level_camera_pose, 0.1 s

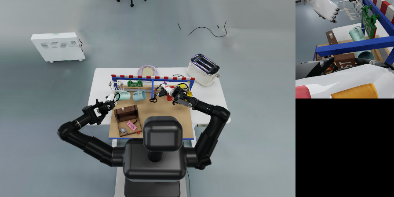R 60 997 639, -89 46 3, 11 15 98, 38, tips -45 115 189, -51 179 199, -51 123 149, -71 125 142, -93 128 136. L -299 1090 569, -50 86 -12, 37 34 86, 60, tips -1 124 173, 2 205 183, 17 140 131, 32 150 122, 53 158 115. Camera 1299, 0 86 51, 100 0 0
R515749410411546503511515598038t500500500i500500500m500500500r500500500l500500500 L425772392450586488537534586060t500500500i500500500m500500500r500500500l500500500

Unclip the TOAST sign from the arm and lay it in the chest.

R517749410411546503511515598000t500499500 L425772392450586488537534586064t500501500
